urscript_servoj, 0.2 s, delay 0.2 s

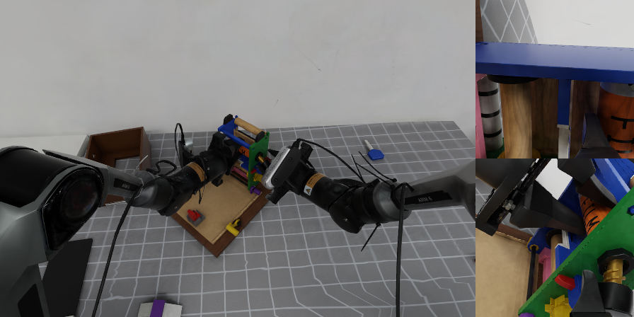R joints 33 114 -47 -7 -47 -25, 408 -17 132, 75 59 -30, 66 -60 45, 40. L joints -22 122 -52 24 -53 -104, 455 51 132, 74 -65 -19, 14 -12 98, 28. Camera 11 38 597, 66 2 -75, 0 -100 -3
servoj([0.5683, 1.9823, -0.8150, -0.1164, -0.8258, -0.4398]) # right
rq_move(152) # right
servoj([-0.3760, 2.1221, -0.9073, 0.4146, -0.9291, -1.8126]) # left
rq_move(184) # left

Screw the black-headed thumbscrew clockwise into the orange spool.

servoj([0.5706, 1.9823, -0.8212, -0.1155, -0.8163, -0.4466]) # right
rq_move(255) # right
rq_move(255) # left
